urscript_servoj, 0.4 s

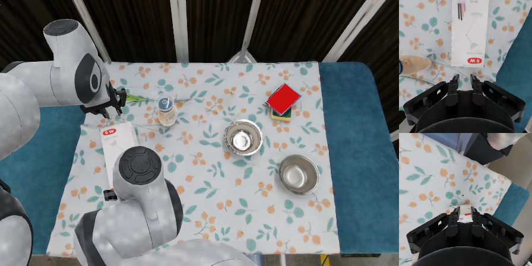R joints 62 9 -8 -138 31 156 139, 317 193 125, -2 29 -96, -37 89 27, 30. L joints 3 20 2 -117 -3 131 118, 568 296 115, -10 -3 -99, -41 91 1, 30. Camera 224 -1 843, 37 2 -93, 7 -100 1
servoj([1.0753, 0.1580, -0.1375, -2.4008, 0.5397, 2.7291, 2.4336]) # right
rq_move(166) # right
servoj([0.0472, 0.3496, 0.0431, -2.0398, -0.0560, 2.2871, 2.0647]) # left
rq_move(165) # left

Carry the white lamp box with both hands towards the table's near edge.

servoj([1.0812, 0.1944, -0.1341, -2.3761, 0.5696, 2.7587, 2.4511]) # right
servoj([0.0593, 0.3501, 0.0412, -2.0365, -0.0615, 2.2828, 2.1055]) # left
